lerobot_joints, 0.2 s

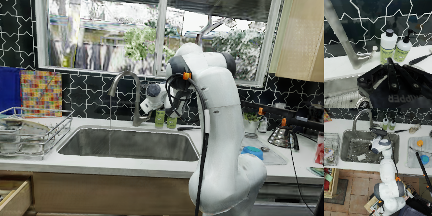R joints -14 21 -26 -104 -89 170 -73, 641 -459 161, 49 -73 -48, -83 -55 -1, 0. Camera -127 486 473, 60 -77 -24, -77 -63 10
{"j1.pos": -13.7, "j2.pos": 21.1, "j3.pos": -25.7, "j4.pos": -103.5, "j5.pos": -89.4, "j6.pos": 169.5, "j7.pos": -72.6, "grip.pos": 0}

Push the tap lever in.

{"j1.pos": -14.5, "j2.pos": 22.3, "j3.pos": -25.4, "j4.pos": -102.1, "j5.pos": -87.9, "j6.pos": 171.4, "j7.pos": -75.4, "grip.pos": 0}
